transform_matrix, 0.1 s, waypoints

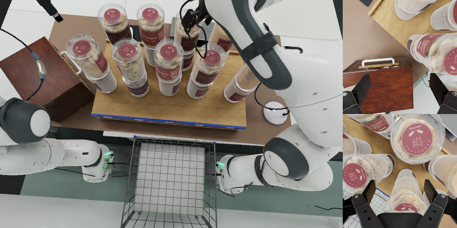R 470 -75 479, 12 18 -98, 58 -81 -8, 88. L 473 431 480, -2 -10 -99, -75 -66 8, 88. Camera 2 -1 970, 27 -2 -96, 8 -100 4
right matrix: 0.803 0.584 0.121 0.470 0.561 -0.808 0.179 -0.075 0.202 -0.076 -0.976 0.479; gripper: 0.088
left matrix: 0.666 -0.745 -0.023 0.473 -0.743 -0.662 -0.098 0.431 0.058 0.082 -0.995 0.480; gripper: 0.088

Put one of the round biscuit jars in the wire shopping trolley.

right matrix: 0.750 0.646 0.140 0.447 0.613 -0.759 0.219 -0.027 0.248 -0.079 -0.966 0.479
left matrix: 0.530 -0.848 -0.011 0.457 -0.841 -0.523 -0.140 0.426 0.113 0.083 -0.990 0.480
